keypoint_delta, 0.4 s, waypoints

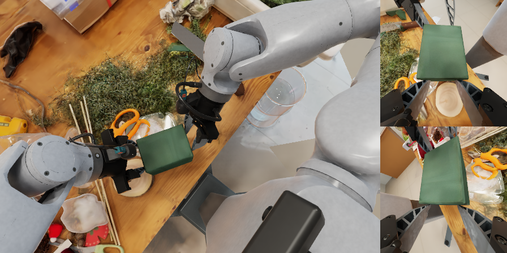R 4 621 117, -33 78 -53, -30 44 85, 54. L -122 622 68, 46 87 18, 35 0 -94, 49. Camera 765, 1 97 23, 100 -1 0

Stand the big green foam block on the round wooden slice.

R476500485497502504499498496 L481500485497500505499500495
